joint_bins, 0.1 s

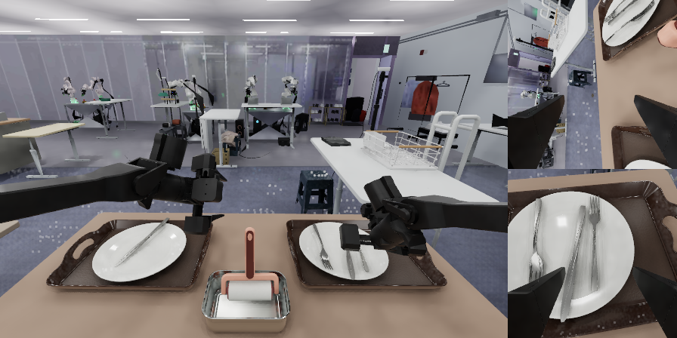R joints 14 117 89 -27 13 16, 512 -318 84, 59 -8 -80, -12 -99 1, 83. L joints -28 123 111 -18 13 76, 535 83 218, 64 -60 -48, -58 4 -81, 86. Camera 9 -8 501, 93 1 -36, 2 -100 1

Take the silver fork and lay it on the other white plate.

128 125 128 125 128 128 255 128 128 128 128 128 128 255
